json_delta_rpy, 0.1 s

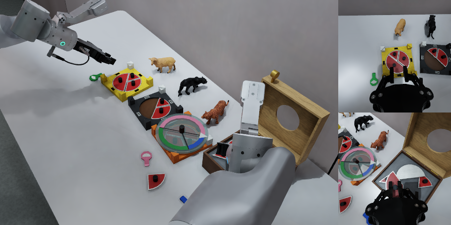R 608 -210 116, 49 51 -71, 71 -70 -1, 12. L 533 252 122, 71 1 -70, 4 -100 2, 22. Camera 203 -529 717, 41 58 -70, 82 -57 0

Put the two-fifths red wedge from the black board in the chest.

{"right": {"position": {"x": 0.3, "y": -4.3, "z": -1.7}, "rotation": {"roll": -0.1, "pitch": 0.0, "yaw": -0.2}, "grip": 0.00}, "left": {"grip": 0.32}}
